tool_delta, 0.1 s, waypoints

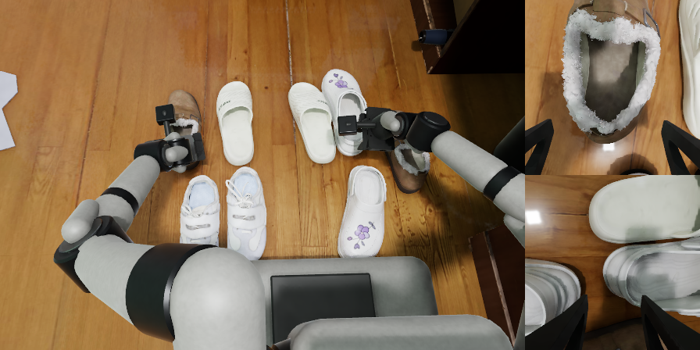R 264 864 457, -26 95 17, -3 -19 98, 44. L -201 897 443, -2 86 50, 98 -7 16, 89. Camera 988, 1 92 38, 100 -1 0

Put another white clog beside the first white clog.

R512522513482507542501 L499500500500500501501
